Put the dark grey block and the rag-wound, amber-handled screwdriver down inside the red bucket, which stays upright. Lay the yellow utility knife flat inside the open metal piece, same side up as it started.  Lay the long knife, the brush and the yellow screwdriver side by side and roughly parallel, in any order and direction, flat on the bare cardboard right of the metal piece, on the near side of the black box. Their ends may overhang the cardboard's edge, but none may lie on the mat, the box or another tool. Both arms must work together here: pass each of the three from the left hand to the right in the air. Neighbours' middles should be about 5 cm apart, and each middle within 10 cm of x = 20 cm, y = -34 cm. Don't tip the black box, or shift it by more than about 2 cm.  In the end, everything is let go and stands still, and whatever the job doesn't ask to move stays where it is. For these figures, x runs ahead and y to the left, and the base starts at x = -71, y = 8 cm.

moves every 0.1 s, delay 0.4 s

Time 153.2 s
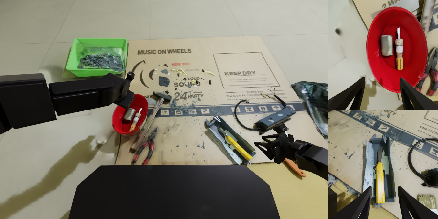C560 R595647297464575556584499555043e626573205 L451638337487597520590520461054e404553289

done
